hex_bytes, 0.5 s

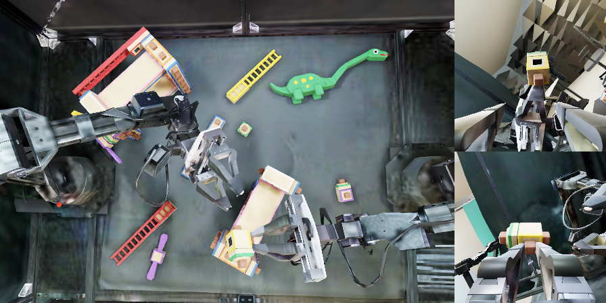R 19 551 -100, -97 -22 -7, -16 43 89, 13. L -24 559 -25, 50 -26 -83, -34 82 -46, 54. Camera 862, -6 99 10, 100 6 0

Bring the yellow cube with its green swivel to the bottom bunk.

800800800800800800FFF86885C8537BB8C074A1CB
